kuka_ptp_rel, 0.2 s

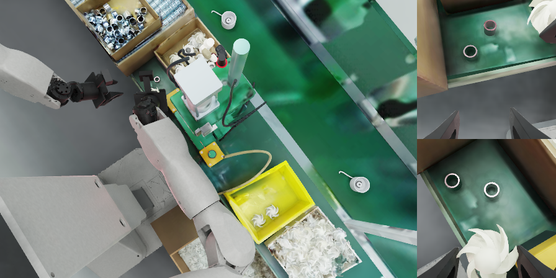R joints -52 -13 95 98 -85 -42 -40, 392 250 74, 26 46 -85, 86 -51 -1, 51. L joints 4 90 -69 -129 72 -10 -34, 299 346 72, 67 -13 -73, -18 -98 0, 45. Camera 397 -85 1117, 6 9 -99, 82 -58 -1

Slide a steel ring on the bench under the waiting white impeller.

R: PTP_REL {A1 -0.09, A2 0.65, A3 0.23, A4 -0.97, A5 0.17, A6 0.11, A7 0.70}
R: GRIP(9.4)
L: GRIP(45.5)
